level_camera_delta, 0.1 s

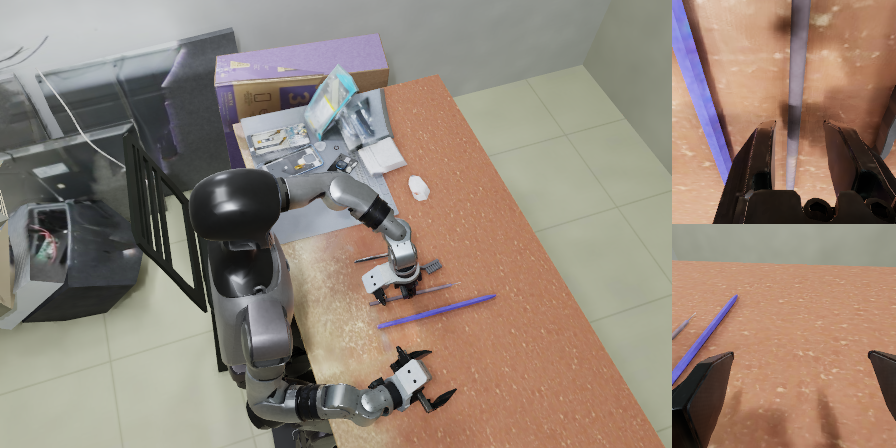R 202 1153 401, 84 28 47, 48 4 -87, 81. L 163 1237 622, 15 99 3, -25 1 97, 27. Camera 1262, 0 84 54, 100 0 0

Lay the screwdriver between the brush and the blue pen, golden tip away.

R500500500500500500500 L491470514499500500505
